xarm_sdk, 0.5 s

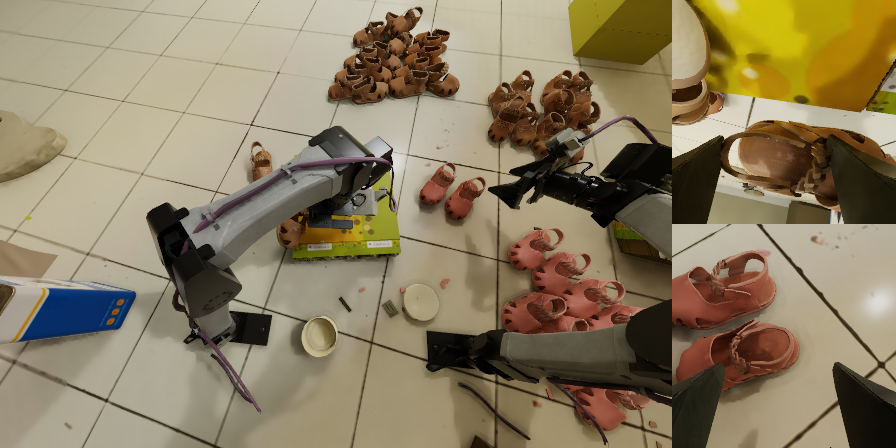R 426 -386 121, 68 59 -44, 67 -74 5, 81. L 308 108 136, 17 27 -95, -98 -8 -20, 76. Camera 93 8 612, 34 7 -94, 9 -100 -4
right.set_servo_cartesian([425.9, -386.4, 121.2, 173.8, -63.9, 47.5])
right.set_gripper_position(789)
left.set_servo_cartesian([308.3, 108.0, 136.5, -168.2, 14.7, -82.6])
left.set_gripper_position(745)

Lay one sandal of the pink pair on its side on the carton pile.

right.set_servo_cartesian([428.5, -368.7, 100.5, 181.0, -64.3, 42.9])
right.set_gripper_position(783)
left.set_servo_cartesian([317.9, 123.3, 136.6, -166.7, 15.9, -81.0])
left.set_gripper_position(681)
